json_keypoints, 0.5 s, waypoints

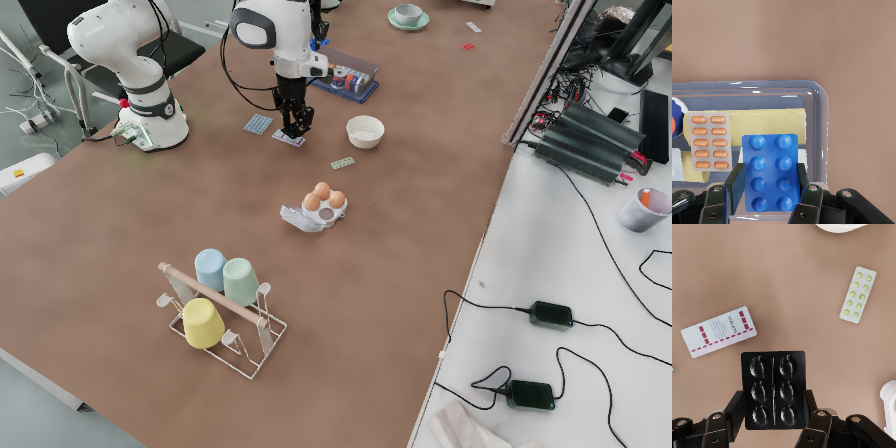R 409 -418 122, 1 -3 -100, 96 -29 1, 54. L 218 21 103, 2 2 -100, -100 4 -2, 47. Camera 884 -1138 848, -24 54 -81, 89 46 4
{"right": {"points": [408.0, -414.3, 241.9, 373.4, -406.9, 121.5, 443.8, -428.4, 122.4]}, "left": {"points": [215.2, 18.7, 222.7, 184.5, 22.0, 102.0, 251.0, 19.2, 103.4]}}

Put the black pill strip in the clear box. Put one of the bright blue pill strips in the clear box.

{"right": {"points": [389.2, -342.8, 244.3, 372.6, -338.3, 124.3, 405.5, -346.4, 124.2]}, "left": {"points": [218.3, 7.0, 183.2, 204.4, 8.0, 63.3, 230.4, 6.9, 63.1]}}
